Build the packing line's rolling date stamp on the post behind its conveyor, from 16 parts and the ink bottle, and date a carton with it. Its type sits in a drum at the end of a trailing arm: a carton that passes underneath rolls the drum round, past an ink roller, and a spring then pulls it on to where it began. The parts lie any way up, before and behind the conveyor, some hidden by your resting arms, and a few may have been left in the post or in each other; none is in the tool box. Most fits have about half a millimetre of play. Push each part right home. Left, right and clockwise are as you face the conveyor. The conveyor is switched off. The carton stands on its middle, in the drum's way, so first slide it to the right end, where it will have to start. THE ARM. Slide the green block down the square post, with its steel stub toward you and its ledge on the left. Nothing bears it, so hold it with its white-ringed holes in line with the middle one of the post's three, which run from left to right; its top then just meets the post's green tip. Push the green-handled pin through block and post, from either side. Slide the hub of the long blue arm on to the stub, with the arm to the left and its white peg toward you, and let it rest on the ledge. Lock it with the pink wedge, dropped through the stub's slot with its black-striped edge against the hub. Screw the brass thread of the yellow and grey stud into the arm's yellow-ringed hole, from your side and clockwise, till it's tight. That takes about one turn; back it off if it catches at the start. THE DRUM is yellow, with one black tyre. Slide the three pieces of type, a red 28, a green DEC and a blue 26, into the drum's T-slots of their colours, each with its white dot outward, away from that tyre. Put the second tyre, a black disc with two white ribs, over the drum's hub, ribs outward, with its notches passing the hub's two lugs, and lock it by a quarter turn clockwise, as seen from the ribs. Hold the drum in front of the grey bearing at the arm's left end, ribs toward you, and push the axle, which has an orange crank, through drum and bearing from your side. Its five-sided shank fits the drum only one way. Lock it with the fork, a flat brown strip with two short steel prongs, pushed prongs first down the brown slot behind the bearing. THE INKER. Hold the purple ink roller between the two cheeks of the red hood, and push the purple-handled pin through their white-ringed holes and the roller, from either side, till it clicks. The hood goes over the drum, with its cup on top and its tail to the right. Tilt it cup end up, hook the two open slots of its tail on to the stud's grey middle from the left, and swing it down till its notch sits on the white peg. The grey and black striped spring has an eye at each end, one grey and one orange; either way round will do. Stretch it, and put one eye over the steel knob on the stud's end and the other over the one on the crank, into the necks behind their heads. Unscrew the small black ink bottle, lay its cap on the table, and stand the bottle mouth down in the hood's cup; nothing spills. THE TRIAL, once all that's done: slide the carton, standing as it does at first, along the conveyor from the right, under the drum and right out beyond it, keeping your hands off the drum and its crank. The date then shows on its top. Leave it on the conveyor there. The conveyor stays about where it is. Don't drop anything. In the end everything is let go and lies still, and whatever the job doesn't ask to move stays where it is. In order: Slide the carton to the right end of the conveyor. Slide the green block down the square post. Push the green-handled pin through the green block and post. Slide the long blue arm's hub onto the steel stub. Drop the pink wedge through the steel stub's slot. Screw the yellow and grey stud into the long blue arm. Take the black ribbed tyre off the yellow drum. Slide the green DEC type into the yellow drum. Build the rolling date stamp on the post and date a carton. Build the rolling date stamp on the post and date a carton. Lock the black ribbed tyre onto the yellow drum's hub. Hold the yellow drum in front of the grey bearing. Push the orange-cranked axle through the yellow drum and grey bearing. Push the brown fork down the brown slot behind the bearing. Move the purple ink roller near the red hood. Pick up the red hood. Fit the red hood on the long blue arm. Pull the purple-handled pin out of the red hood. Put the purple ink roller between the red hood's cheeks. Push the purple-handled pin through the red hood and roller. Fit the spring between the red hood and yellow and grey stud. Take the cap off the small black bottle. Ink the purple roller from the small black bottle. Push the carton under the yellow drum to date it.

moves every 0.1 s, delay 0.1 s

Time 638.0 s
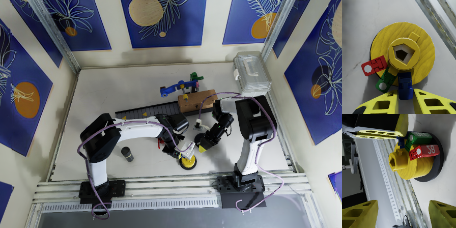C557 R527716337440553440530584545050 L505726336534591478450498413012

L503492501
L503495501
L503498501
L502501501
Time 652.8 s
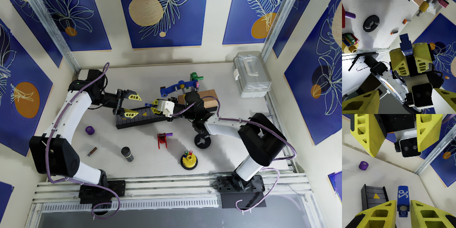C557 R473674372405510528518445581012 L464668365589545505531430564050

R522531482479513479490 L519518476518500518500
R523536483477514478490 L518521481518498518500
R523532482477514479490 L517520484520497517500
R525524481479514480490 L517519486522496516500
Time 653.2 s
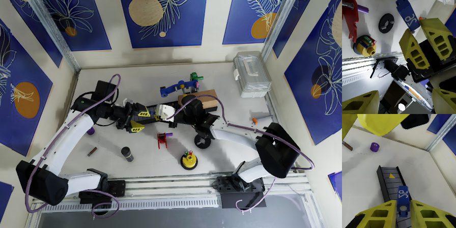C557 R477681366412534534517455588012 L472672350581558507548427548050

R526519481480514481490 L517519488524495516500
R528518480480515482490 L517520489524493515500
R529520479480515481490 L517520492525492514500
R525515484485512486490 L511513504519490509500
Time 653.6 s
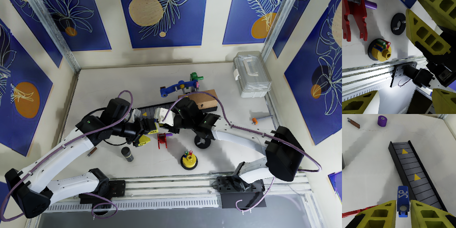C557 R482687360425556535519467593012 L479680338572568515563428529050

R525513484486511487490 L511512506520490508500
R526513483485512486490 L514512503522490508500
R521508485488510489490 L514509500519493507500
R521508483487510488490 L514510498519492507500
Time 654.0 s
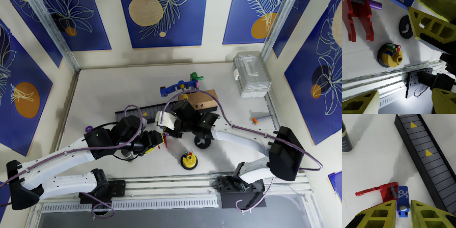C557 R486692356437571533523476594012 L483687331564573525572432516050

R523514482485511486490 L515511501521490507500
R521514484487510488490 L514513499518492506500
R522517483486511486490 L515518497519492507500
R524521482485512484490 L515518497520491507500
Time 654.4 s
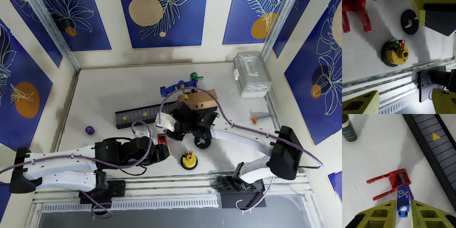C557 R490693352447579530527483595012 L487692325558574535577437505050

R522517483486511485490 L516515497519493506500
R523517482486511485490 L515518494520493506500
R526518481485512484490 L514519494521493505500
R524516482486511485490 L513518493520494504500
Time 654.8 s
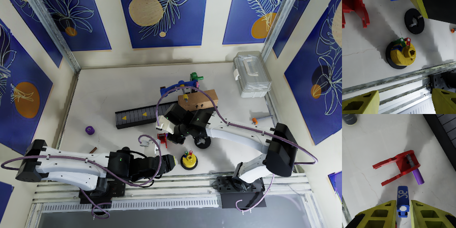C557 R493697348460588524533489594012 L491699319551573545583445495050

R525516481486511484490 L513521492520494505500
R526515481486511484490 L513522493521494504500
R526514481487510484490 L514523491520495504500
R527516479485511482490 L515524490520496504500
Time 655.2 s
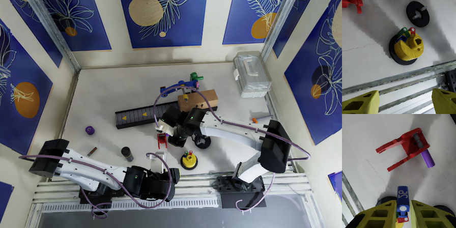C557 R497701344472595517539495592012 L495708312545570555588455485050

R527516477485511482490 L516521492519495502500
R526514478486511483490 L516515494517496501500
R525517479487509485490 L515503498513496497500
R523519481488508487490 L511493503510496495500
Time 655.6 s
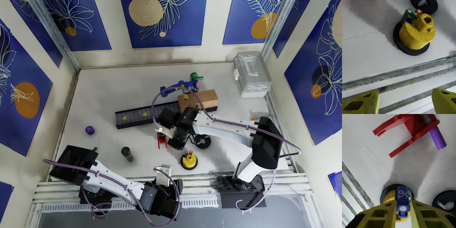C557 R500705341485598510546498589012 L497719307539567563592466479050

R521520483489507489490 L509489505508496495500
R520518484491506490490 L508491505507497496500
R519518484492505491490 L507492504507497497500
R519519485492504492490 L506493504507498498500
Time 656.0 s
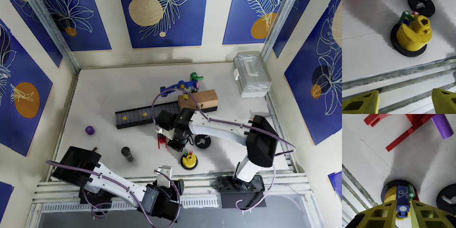C557 R501708340491599507550499587012 L498718307540564565591464480050

R519520485492503492490 L505494504506498498500
R517520487493503493490 L501497504505499500500
R515519487494502494490 L500498503503499500500
R514519488494502495490
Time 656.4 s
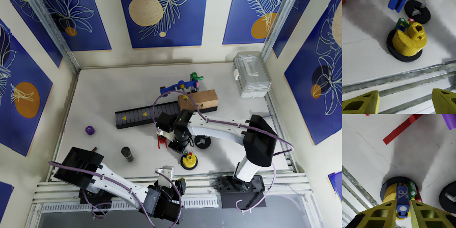C557 R503711339495600505550499586012 L500717308540560569591463480050

R513516489494502496490
R512513489494502496490
R512510489494502496490
R513510489494502496490
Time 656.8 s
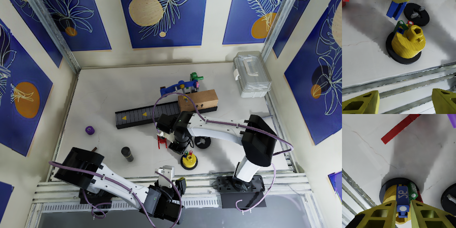C557 R503713339495600505550499586012 L500716308540559570590462480050

R513510489494502495490
R513510489494502495490
R512508490495502496490
R509505493496502497490
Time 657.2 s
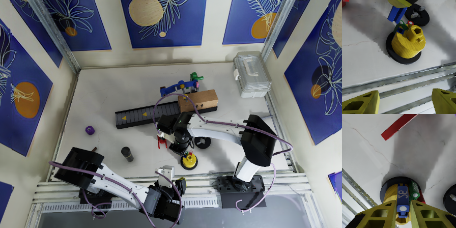C557 R504714338496600503551500586012 L500716308540559570590462480050

R507502495497502498490
R504499498
R504499499
R504499499
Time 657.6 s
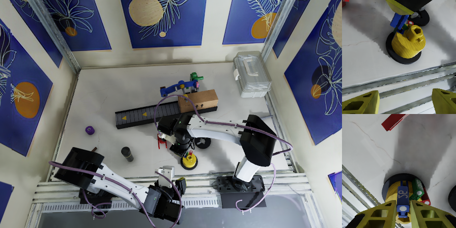C557 R505715336497600500552501586012 L500716308540559570590462480050

R503499499
R502499500
hold
hold
